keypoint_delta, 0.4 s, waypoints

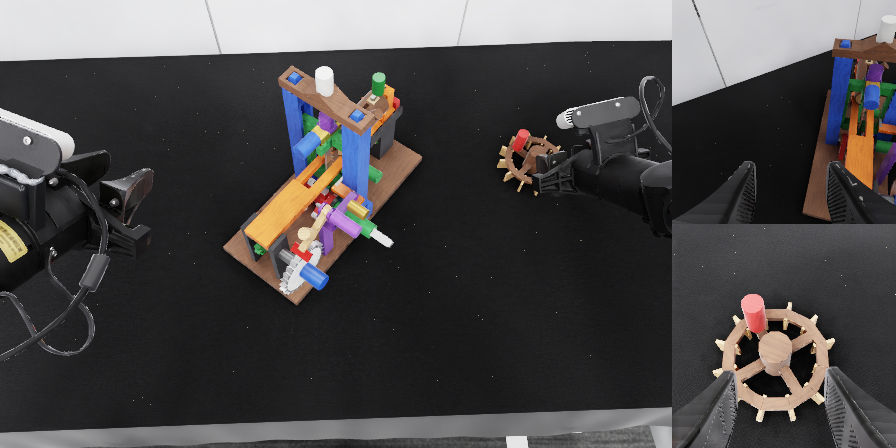R 287 627 426, -16 70 69, 97 -2 24, 46. L -200 413 270, 29 53 80, 92 8 -39, 38. Camera 704, -2 88 47, 100 2 0

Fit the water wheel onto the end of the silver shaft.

R496514509490500494498502499 L498491479503515481512522481
